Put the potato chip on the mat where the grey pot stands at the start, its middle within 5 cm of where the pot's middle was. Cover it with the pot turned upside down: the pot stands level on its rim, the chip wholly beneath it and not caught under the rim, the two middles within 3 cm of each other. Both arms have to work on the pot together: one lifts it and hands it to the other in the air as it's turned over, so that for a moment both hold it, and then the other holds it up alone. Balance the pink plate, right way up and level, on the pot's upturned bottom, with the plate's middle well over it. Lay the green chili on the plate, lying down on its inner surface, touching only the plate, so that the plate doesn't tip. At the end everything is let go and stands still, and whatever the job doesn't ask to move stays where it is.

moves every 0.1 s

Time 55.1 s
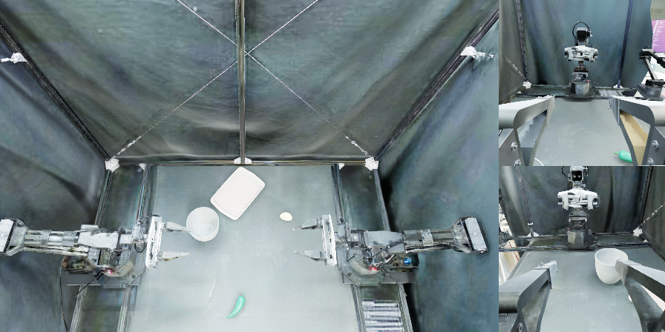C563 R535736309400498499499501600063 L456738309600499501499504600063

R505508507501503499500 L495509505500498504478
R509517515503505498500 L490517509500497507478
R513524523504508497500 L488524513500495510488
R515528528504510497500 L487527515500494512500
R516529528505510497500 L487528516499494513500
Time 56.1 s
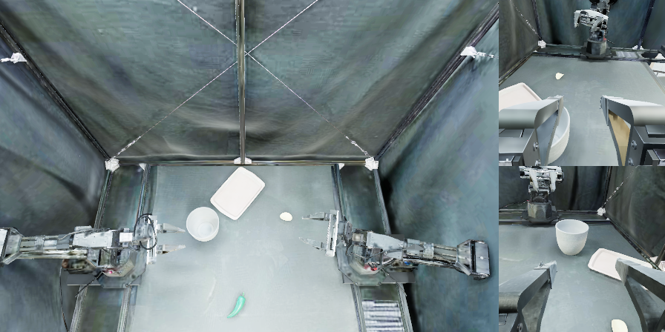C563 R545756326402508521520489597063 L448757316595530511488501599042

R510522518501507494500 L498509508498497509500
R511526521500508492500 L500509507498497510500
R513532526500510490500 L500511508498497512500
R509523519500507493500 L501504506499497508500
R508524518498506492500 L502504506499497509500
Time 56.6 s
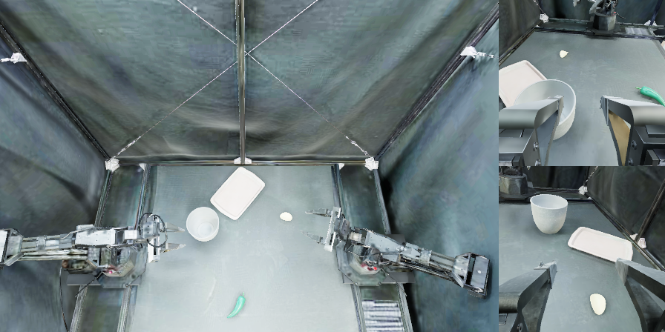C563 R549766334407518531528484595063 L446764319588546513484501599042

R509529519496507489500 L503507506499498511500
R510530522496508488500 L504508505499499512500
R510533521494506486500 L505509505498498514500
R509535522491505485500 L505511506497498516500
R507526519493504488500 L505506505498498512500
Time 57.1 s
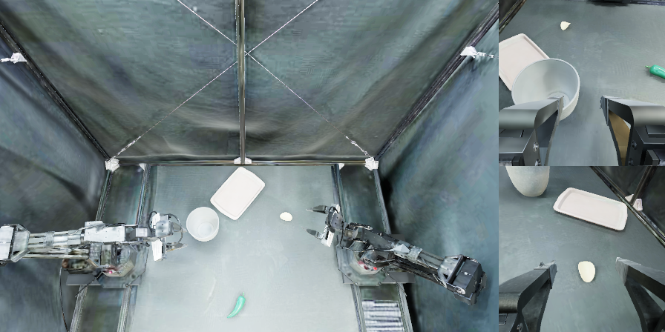C563 R553780342415539536533485593063 L446771320575565513483499599042

R502524518492502488500 L507507505498498513500
R500527517489500486500 L510509505498498515500
R498530519487497485500 L513512504498499513500
R497528517488495486500 L515512504499499509500
R497517512492496491500 L513506503499499503500
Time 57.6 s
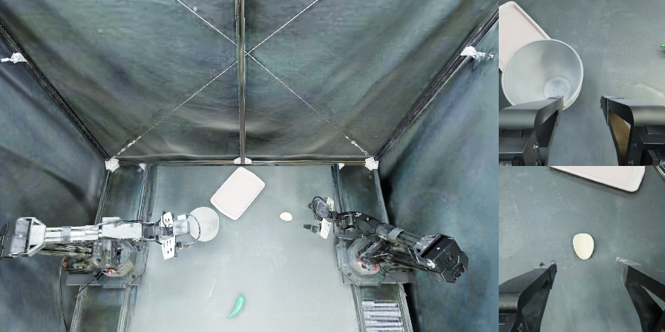C563 R553793348425562525527494596063 L449779322559580512482498598042

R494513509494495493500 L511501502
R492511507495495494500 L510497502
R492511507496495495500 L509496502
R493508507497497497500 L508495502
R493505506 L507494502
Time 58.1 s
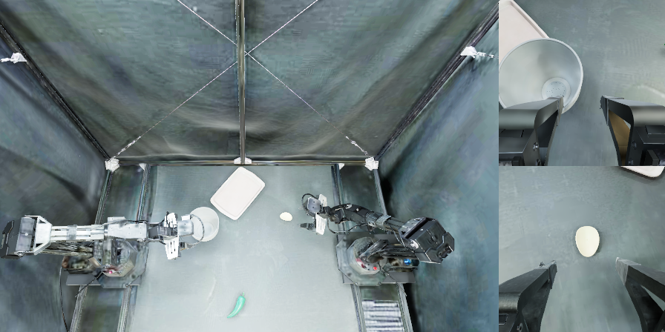C563 R551799349430570515519499598063 L451781322558580512482498598042

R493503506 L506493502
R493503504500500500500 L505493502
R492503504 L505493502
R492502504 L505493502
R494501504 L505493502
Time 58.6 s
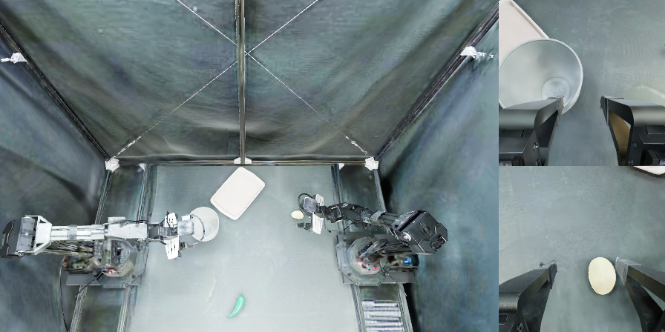C563 R549802350430571514519500598063 L451781322559580512482498598042

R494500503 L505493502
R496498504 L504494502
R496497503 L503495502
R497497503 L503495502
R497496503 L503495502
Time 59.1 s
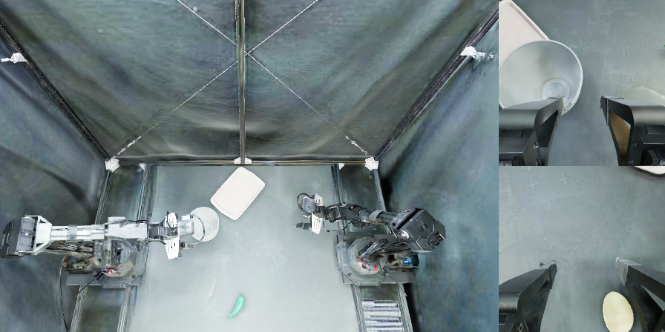C563 R548803350430571514519500598063 L451781322559580512482498598042

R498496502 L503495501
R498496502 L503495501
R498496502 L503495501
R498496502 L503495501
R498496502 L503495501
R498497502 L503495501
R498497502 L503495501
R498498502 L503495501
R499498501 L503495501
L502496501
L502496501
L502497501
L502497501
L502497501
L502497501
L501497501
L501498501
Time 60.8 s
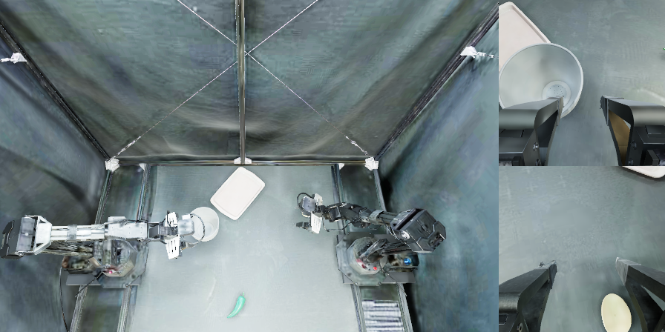C563 R547802350430570514519499598063 L452780322560579512482499598042

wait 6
R508499502500501500500 L504504501
R517498505501502500500 L508509502
R531499508501505499500 L513517503
R541501509500506498500 L517522504
R536502506500505498500 L514519503
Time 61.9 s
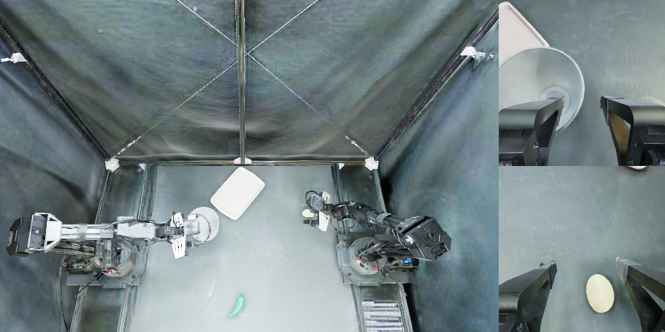C563 R556800354431570519523496597063 L457785323560579512481499598042

R535504505499501496500 L512518503
R536507503497497493500 L512518503
R529511503495492492500 L510515502
R518511504495487492500 L506510501
R502517501495488494500 L502506500500501501460
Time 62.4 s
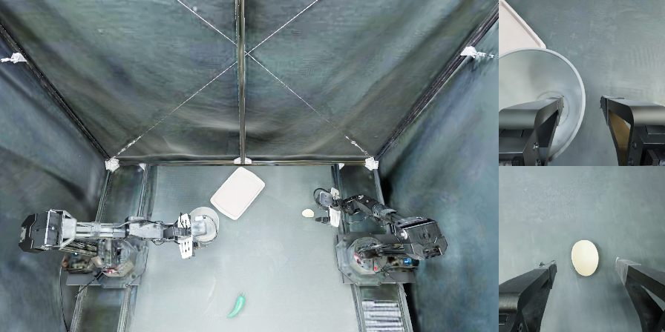C563 R567803356436576509512498599063 L461791324560579512481499598035

R492521501496492496500 L501503500501501501460
R489521501498496498500 L500502500501500501472
R488519500 L500501500500500501492
R494513501 L499501498
R497508500 L499502498
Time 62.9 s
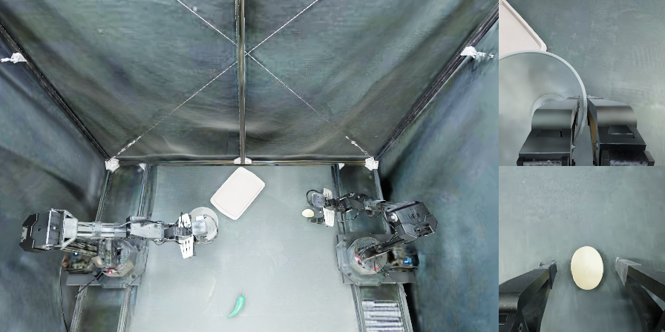C563 R563809356437578504506500600063 L462791325560579512481499598005

R499504500
R500503500 L499501499
R501503499 L499500499
R501503499 L499498499
R501503499 L499483499
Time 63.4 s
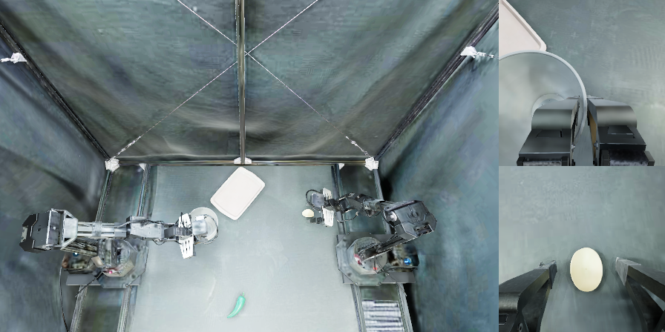C563 R562810356437577505507500600063 L461790325559580512480499598005

R501503499 L500468499
R501503499 L501472499
R501503499 L500472499
R501502499 L500471499
R501502499 L500469499
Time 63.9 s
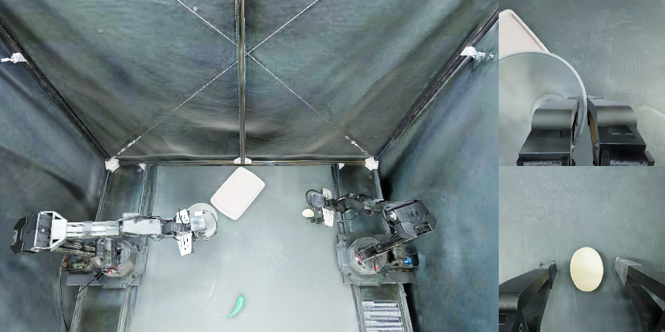C563 R563810356437578504507500600063 L461779325559580512480499598005

R501502499 L500473499
R501502499 L500482499
R501502499 L500485499
R501502499 L500485499
L500484498
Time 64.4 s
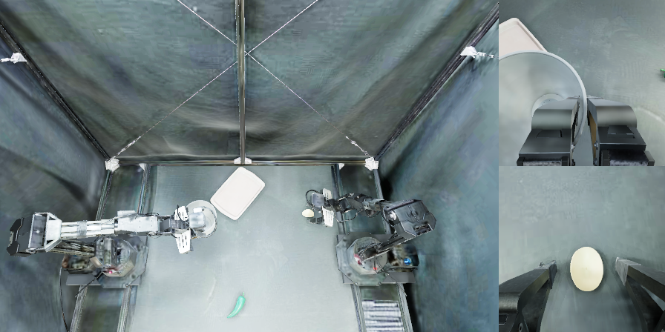C563 R563810356437578504507500600063 L461772325559580512480500598005

L500486498
L500487498
L500488498
L500488498
L500489498
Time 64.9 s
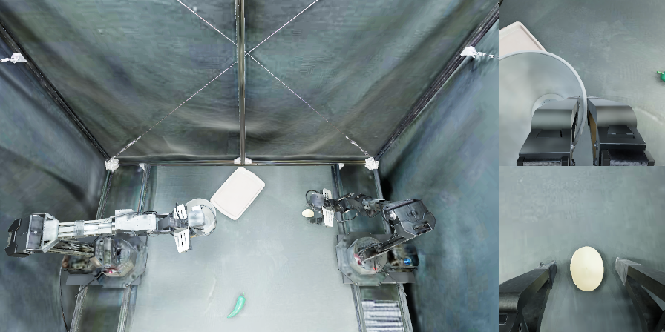C563 R563810356437578504507500600063 L461768325559580512480500598005

L500492498
L500495498
L501496498
L500497498
L500497498
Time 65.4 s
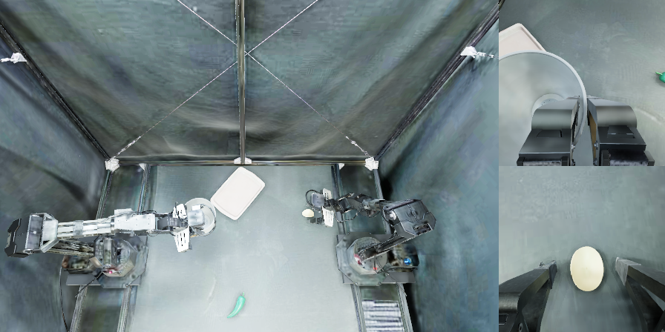C563 R563810356437578504507500600063 L461767325559580513480499598005

L500497498
L500498498
L500498498
L500498498
L500498498
L500498498
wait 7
R500501500500500500480 L500496500504502500496
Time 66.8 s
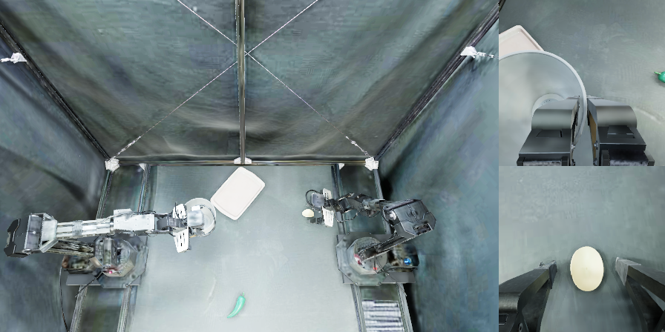C563 R563810356437578504507500600063 L461766325559580512481499598005

R500502500500500500480 L499492500508504501496
R500502500500500500480 L497487501513506502496
R500501500500500500490 L496481502517507502496
R500501500499500500487 L496479504520507502496
R500501500500500500491 L496479505521507502496
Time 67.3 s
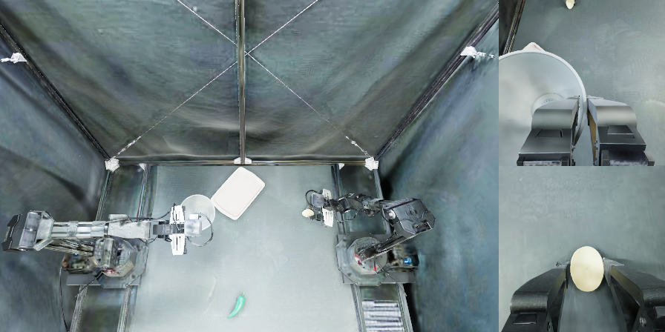C563 R563811356437578504506500600032 L460760325559577524492475597005

R501501500500501500495 L496481506522506502496
L496481508522505501496
R501499499 L497482508522504501496
R501497499499500500506 L498481509523503501496
R494487499503500500500 L498482510523503500496
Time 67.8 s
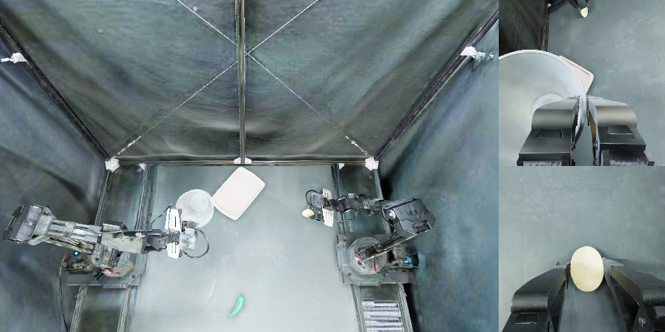C563 R563810356437578504507500600032 L458752327560567543501445583005

R487478499506501500500 L498483510523502500496
R475475497510499501500 L498487511522501499496
R467477495511498502500 L497492511520500500496
R469482494509498502500 L496496510517500501496
R468485495507499503500 L497497510516499501496
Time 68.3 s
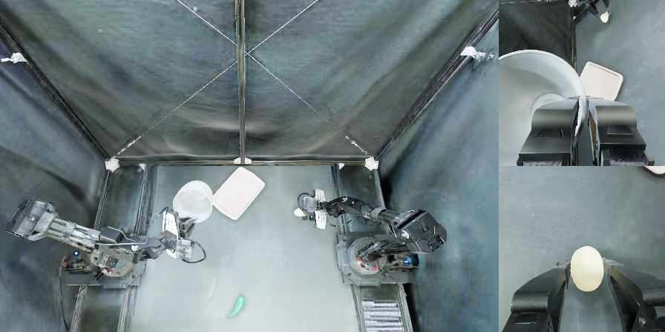C563 R552802354436576512504487599032 L458744330562551559502424565005

R464486497506499503500 L497498509516499501496
R460485498506499503500 L498499509516499501496
R457486497505498503500 L498500509516499501496
R457489497503499502500 L498500509516499501496
R456489497503500502500 L499500509516499501496
